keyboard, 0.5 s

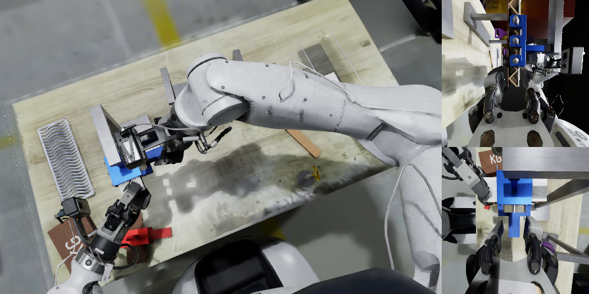R -142 685 174, -57 79 -24, -42 -2 91, 43. L -178 699 99, 44 -1 90, -1 -100 0, 38. Camera 908, 0 96 26, 100 0 0

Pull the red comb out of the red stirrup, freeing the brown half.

R> d37 r45 w6 e1 l1 L> a18 s35
